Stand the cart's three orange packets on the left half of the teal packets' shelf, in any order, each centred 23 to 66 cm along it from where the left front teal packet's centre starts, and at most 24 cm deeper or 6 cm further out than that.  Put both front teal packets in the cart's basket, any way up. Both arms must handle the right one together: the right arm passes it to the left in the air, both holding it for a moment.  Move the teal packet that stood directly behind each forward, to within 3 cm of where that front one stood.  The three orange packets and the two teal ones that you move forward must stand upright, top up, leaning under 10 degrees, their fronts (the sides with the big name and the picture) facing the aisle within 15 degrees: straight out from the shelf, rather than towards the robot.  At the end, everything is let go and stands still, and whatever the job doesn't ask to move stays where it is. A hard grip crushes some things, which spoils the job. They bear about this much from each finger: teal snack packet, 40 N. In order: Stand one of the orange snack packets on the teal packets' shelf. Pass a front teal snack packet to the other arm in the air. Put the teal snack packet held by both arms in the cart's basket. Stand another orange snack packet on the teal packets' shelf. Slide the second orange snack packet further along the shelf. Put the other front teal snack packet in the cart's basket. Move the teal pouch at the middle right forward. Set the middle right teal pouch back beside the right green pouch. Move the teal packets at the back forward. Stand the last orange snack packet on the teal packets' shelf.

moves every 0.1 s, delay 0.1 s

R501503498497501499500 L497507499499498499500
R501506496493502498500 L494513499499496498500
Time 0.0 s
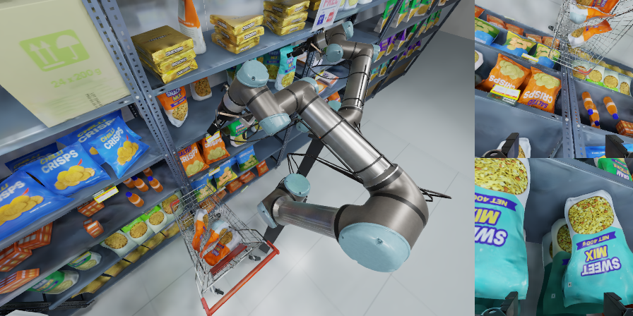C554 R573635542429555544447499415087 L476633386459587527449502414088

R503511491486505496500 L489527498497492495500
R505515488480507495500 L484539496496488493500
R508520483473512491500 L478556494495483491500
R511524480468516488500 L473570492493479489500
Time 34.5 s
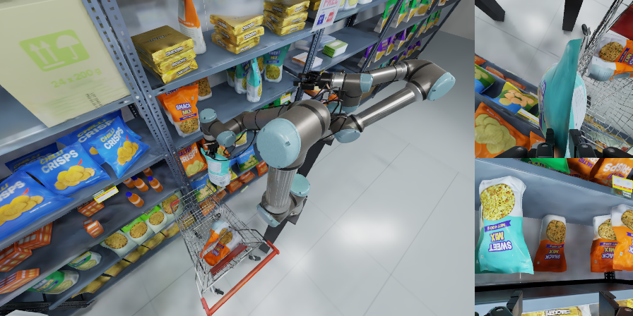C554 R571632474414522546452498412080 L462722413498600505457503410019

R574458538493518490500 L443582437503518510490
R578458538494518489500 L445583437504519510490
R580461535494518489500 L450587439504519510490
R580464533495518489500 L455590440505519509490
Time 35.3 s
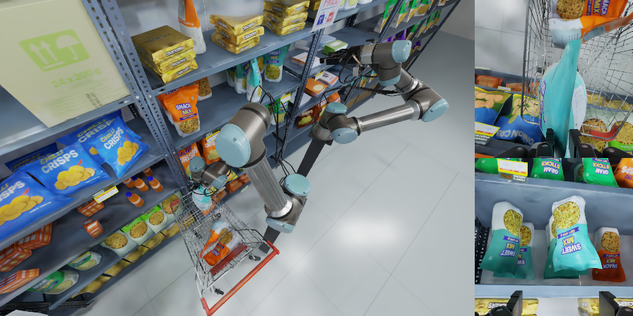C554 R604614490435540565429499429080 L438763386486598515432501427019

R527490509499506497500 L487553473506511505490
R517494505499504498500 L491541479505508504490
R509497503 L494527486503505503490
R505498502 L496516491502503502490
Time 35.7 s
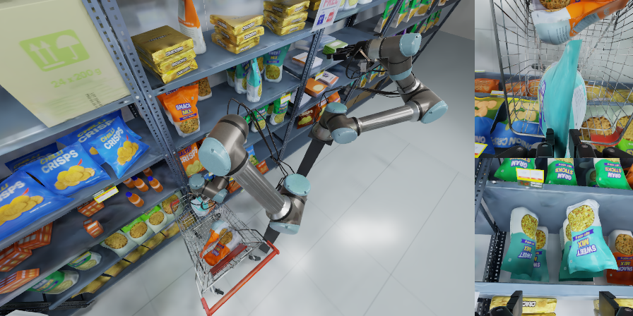C554 R612611492440542568426501433080 L435777378484596521425502434019

R503499501 L498508495
R502499501 L498504498
L499502499
hold
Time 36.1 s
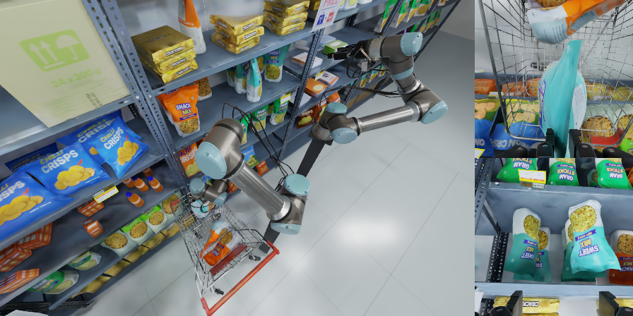C554 R613611493441543568425501434080 L434780377483596523424502435019

hold
hold
hold
hold
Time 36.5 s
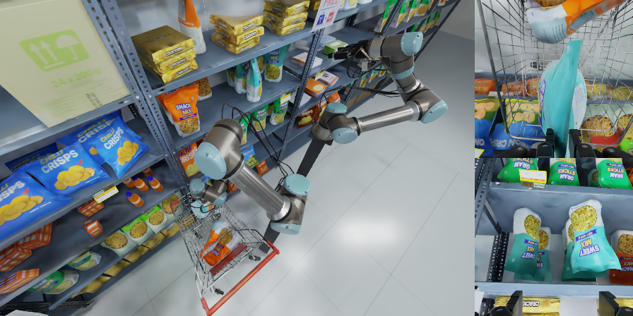C554 R613611493441543568425501434080 L434780377483596523424502435019

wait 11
L500507503
L501515506500500498490
L502532512499500496490
L502546518499500494490
L505566524498500493490
L507582529497500491490
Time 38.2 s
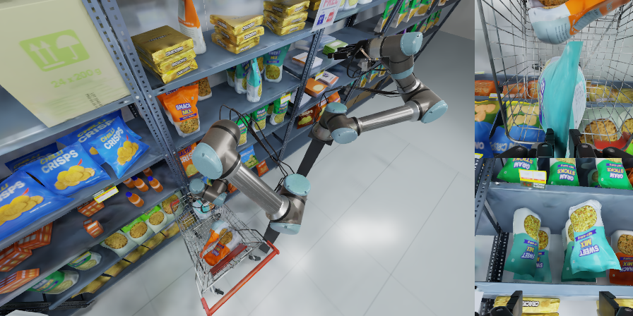C554 R613611493441543568425501434079 L434786379485596523424503435019

L509591527497500492490
L510596524497501492490
L509588518498501495490
L507579513499500496490
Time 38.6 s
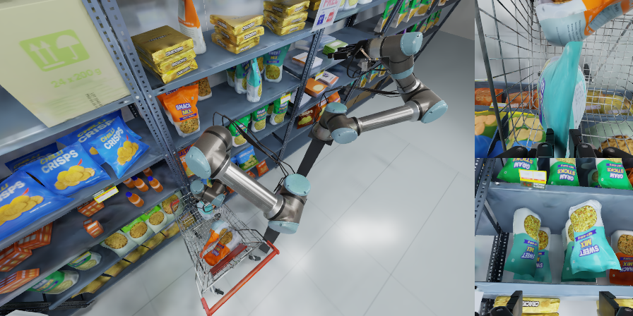C554 R613611493441543568425501434079 L436806386492598520424507435019

L505564509
L503551506
L502534503
L502521502
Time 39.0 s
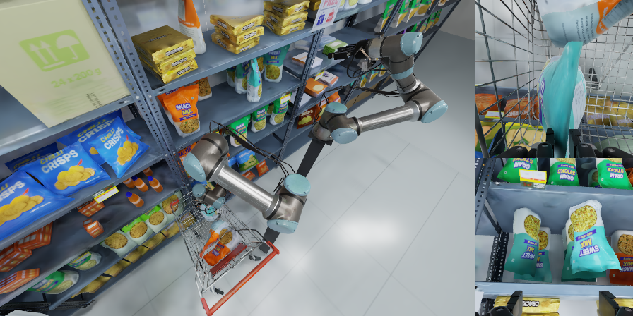C554 R613611493441543568425501434079 L437822388494598520424508435019

L501512501
L501506501
L501504500
L501502500
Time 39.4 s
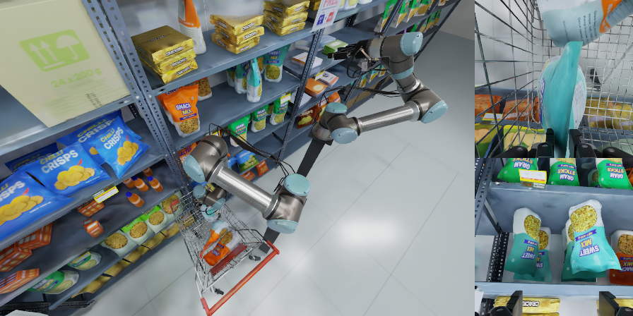C554 R613611493441543568425501434079 L437826389494598520424509435019

hold
hold
hold
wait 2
L500500500500500500540
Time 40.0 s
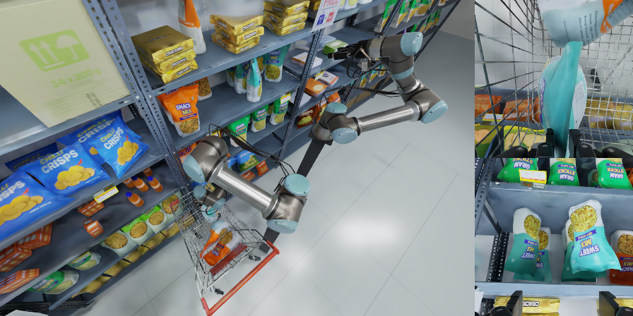C554 R613611493441543568425501434079 L437827389495598520424509435019

L500500500500500500540
L500499500500500500540
L500499500500500500540
L500492498500501500540
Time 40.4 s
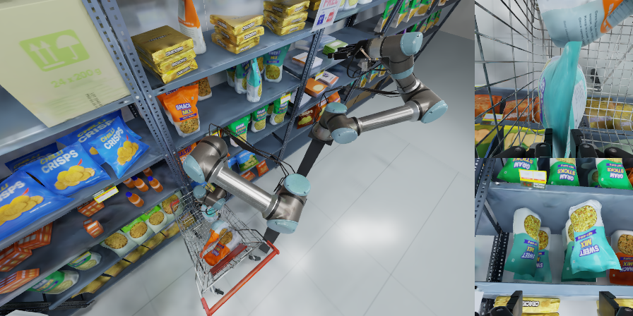C554 R613611493441543568425501434079 L437827389494598520424509435030

L501485497500501500540
L502470494500501500534
L502457491500500500530
L503445482499495500528
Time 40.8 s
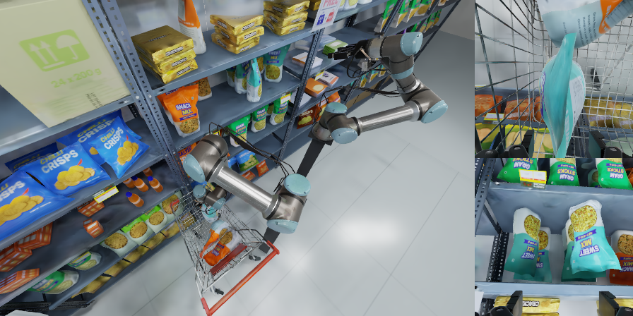C554 R613611493441543568425501434079 L438823388495598520424509436064

L504437474499490499520
L504450459498477497505
L504465446498465496500
L504485436498455495500
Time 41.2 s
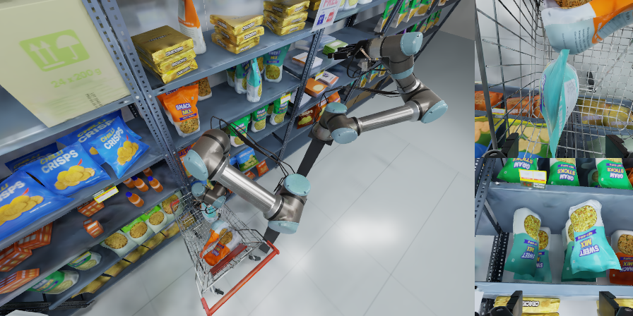C554 R613611493441543568425501434079 L438810383494598519430509430088

L503500430498448494500
L503511426498445495500
L503517425498443495500
L506523423498442496500
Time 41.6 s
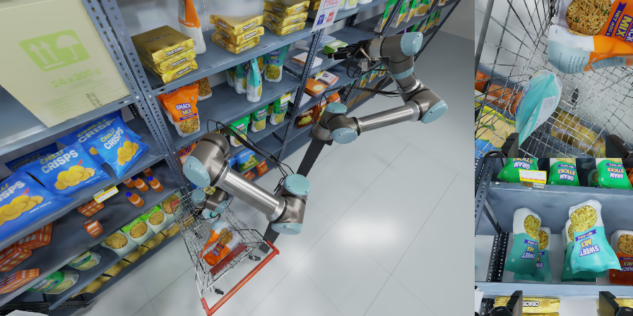C554 R613611493441543568425501434079 L439808367491599514463510408088

L507526423498441496500
L508529422498441497500
L509531422499441498500
L510533422499442499500
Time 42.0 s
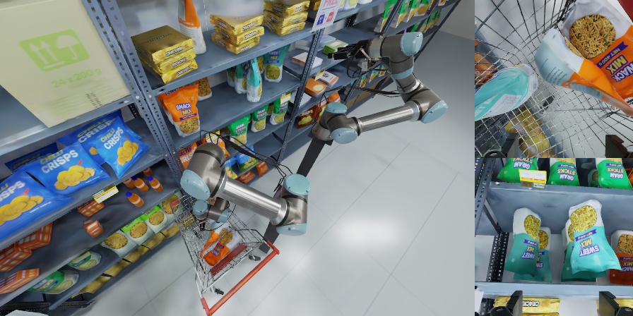C554 R613611493441543568425501434079 L440814349489599508511509401088

L511535423499442500500
L511536429499447500500
L511538435499451501500
L507542450500463501500
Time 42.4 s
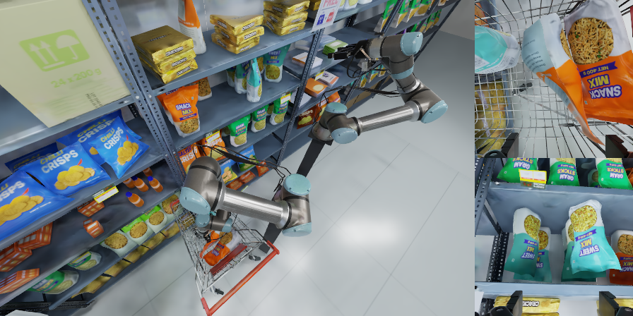C554 R613611493441543568425501434079 L442822331488599501555508417088

L503546464500474501500
L501543477500484501500
L499538486500491500500
L499527492500495500500
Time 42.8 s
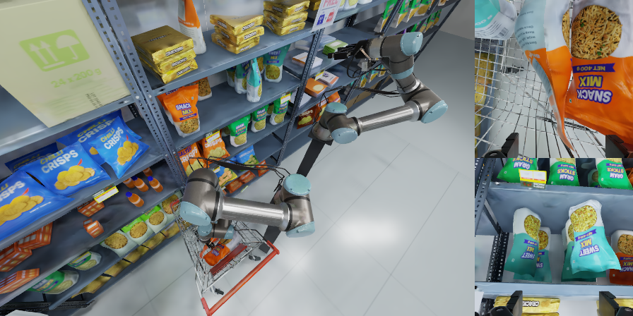C554 R613611493441543568425501434079 L443832321487599498574509434088

L499518496
L500510498
L500505499
L500503499
